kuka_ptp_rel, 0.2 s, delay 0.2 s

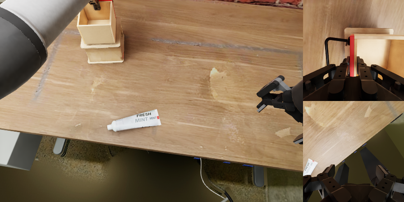R joints -203 -116 117 -90 -90 17, 331 -245 301, -2 1 -100, -65 -76 1, 85. L joints -188 -56 69 -103 -90 71, 731 282 195, 0 0 -100, -98 -19 0, 12. Camera 143 -2 745, 41 7 -91, 15 -99 -1

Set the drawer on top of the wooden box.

L: PTP_REL {A1 0.02, A2 0.05, A3 0.33, A4 -0.38, A5 0.00, A6 0.03}
L: GRIP(0.2)
